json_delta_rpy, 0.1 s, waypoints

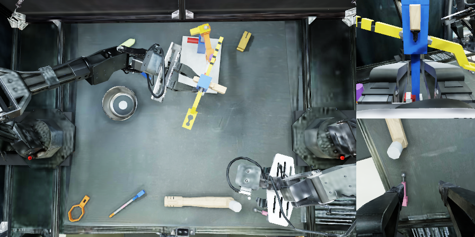R -135 -204 203, -21 21 -95, 93 -25 -26, 39. L 134 -50 237, -36 -93 1, -93 36 -7, 11. Camera 1 -7 855, 8 2 -100, 0 -100 -2

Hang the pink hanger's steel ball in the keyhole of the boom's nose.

{"right": {"position": {"x": -33.3, "y": -12.3, "z": -36.5}, "rotation": {"roll": -3.0, "pitch": -1.4, "yaw": 0.3}, "grip": 0.64}, "left": {"position": {"x": 6.6, "y": 3.0, "z": 0.0}, "rotation": {"roll": -0.1, "pitch": -0.4, "yaw": -3.9}, "grip": 0.00}}
